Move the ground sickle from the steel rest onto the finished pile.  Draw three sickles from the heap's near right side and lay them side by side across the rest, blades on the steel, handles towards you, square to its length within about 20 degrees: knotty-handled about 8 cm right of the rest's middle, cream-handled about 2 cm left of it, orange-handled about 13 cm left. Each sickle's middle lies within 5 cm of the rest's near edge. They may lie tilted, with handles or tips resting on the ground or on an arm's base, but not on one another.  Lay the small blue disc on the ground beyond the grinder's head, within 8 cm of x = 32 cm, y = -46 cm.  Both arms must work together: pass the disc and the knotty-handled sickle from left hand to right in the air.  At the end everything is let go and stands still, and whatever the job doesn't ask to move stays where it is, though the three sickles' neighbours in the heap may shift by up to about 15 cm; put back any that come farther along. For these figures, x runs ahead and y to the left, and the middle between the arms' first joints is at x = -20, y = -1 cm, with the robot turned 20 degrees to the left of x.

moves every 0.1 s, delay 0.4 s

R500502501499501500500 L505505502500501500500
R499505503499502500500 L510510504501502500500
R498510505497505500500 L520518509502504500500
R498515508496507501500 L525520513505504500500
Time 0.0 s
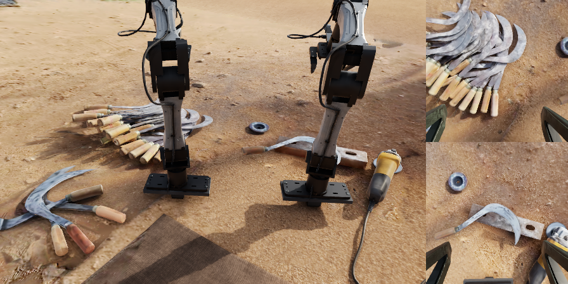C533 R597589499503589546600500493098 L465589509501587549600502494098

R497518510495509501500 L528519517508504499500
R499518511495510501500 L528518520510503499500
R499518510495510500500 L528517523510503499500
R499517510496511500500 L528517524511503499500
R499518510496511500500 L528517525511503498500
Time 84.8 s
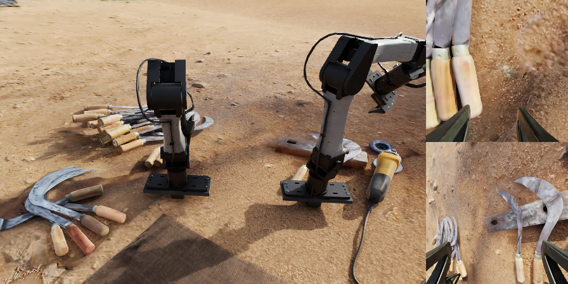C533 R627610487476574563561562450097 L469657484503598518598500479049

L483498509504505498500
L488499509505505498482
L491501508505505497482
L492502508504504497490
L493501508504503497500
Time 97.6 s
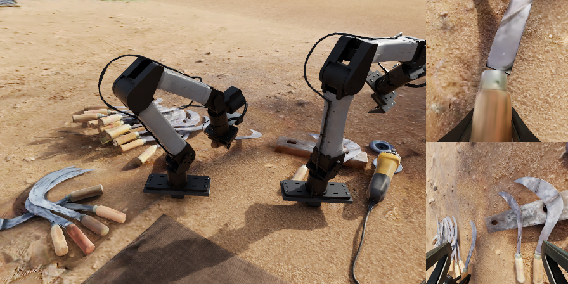C533 R627610487476574563561562450097 L512653479520588543582509443030

L512491517515498489490
L512490516515497488490
L512490516515497489490
L511490514513498490490
L509490511510498492490
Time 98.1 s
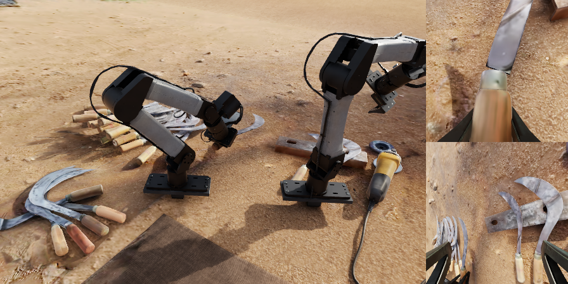C533 R627610487476574563561562450097 L514652483529577557584509446030

L508490509507499494490
L507492507506499495490
L506494505505500496490
L505495505504500496490
L504496504503500497490
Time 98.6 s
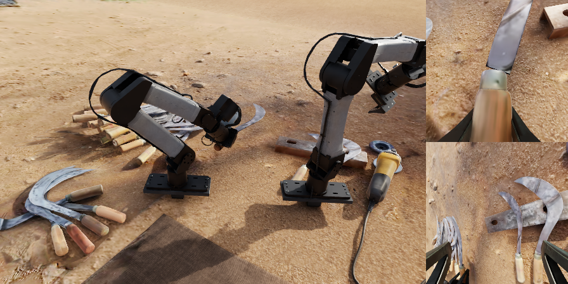C533 R627610487476574563561562450097 L516651486532569565586508449030

L503497503502500498490
L502498502
hold
hold
L499502499
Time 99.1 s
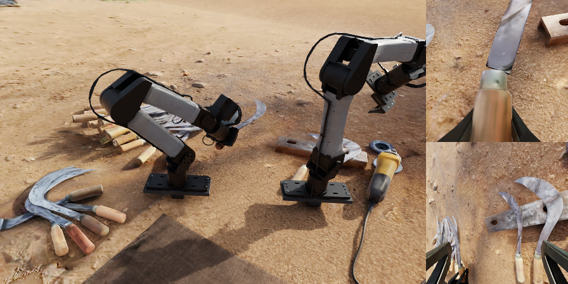C533 R627610487476574563561562450097 L517650487534565568586507449029

L499502499
L499502499
L499502499
L499502499
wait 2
L505501499
L512502498501499501490
L526501497
L538495499503497497490
L547485503505494494490
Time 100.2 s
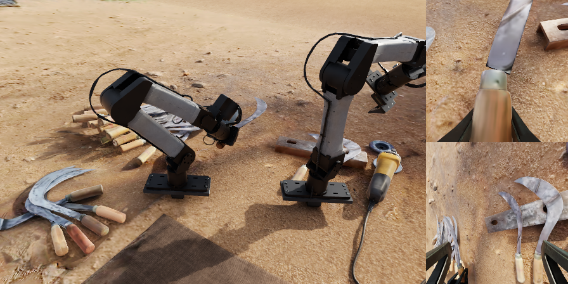C533 R627610487476574563561562450097 L518650487534565568586507450029

L552478507506492491490
L552477508507490491490
L548480507506490492490
L544485505505490494490
L541489503504490496490
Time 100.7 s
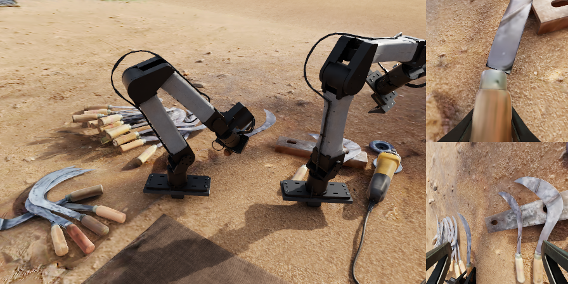C533 R627610487476574563561562450097 L529655483531569566583514446029

L537495503503490498490
L532502502502491500490
L522514502501492501490
L516523502500493503490
L512529502499494503490
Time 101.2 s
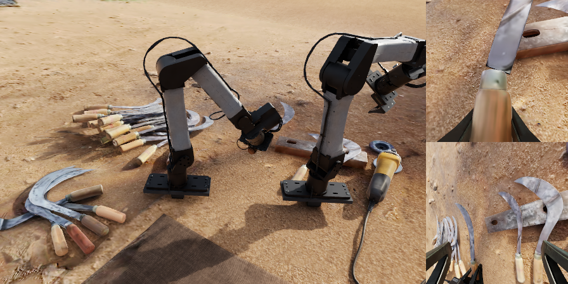C533 R627610487476574563561562450097 L549652483531565570586511451029

L513529502498495502490
L511524502498495500490
L509522502498496499490
L506518502498497498490
L505517501497497499490
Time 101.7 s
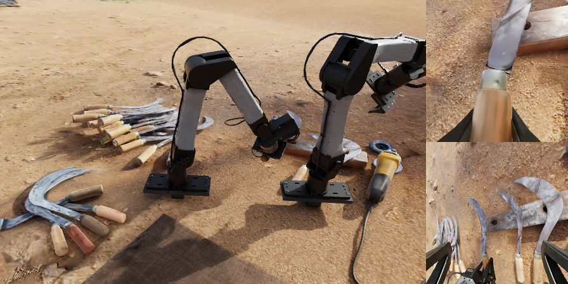C533 R627610487476574563561562450097 L557664482523569569588515455029

L504510501498497499490
L503505501
L502501501
L502499502
L502499501
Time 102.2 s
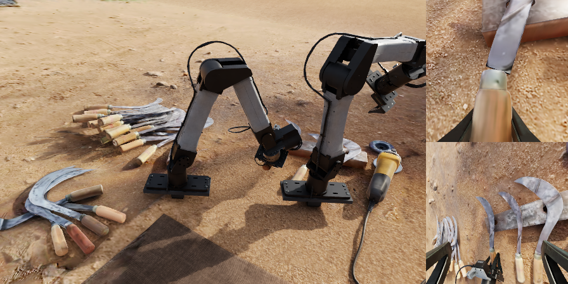C533 R627610487476574563561562450097 L558671482522571567588514455029

hold
L500501501500499500523
L496502501500499502523
L495503500500499502521
L493506498499500504500
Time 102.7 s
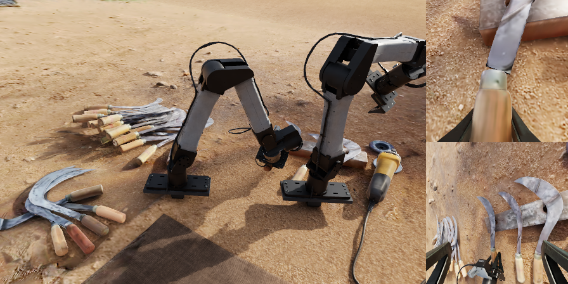C533 R627610487476574563561562450097 L560671482524570567589512456029

L491508497498501505500
L491508497498501505500
L491502496498501505500
L492495495498501504500
L493481493498501503500
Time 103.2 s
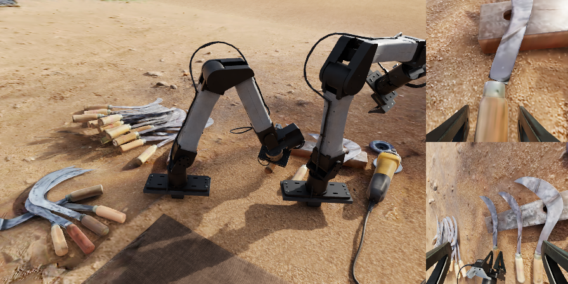C533 R627610487476574563561562450097 L561670483524569569590510458051

L495467492
L498454490
L499451487
L495455484
L490459483
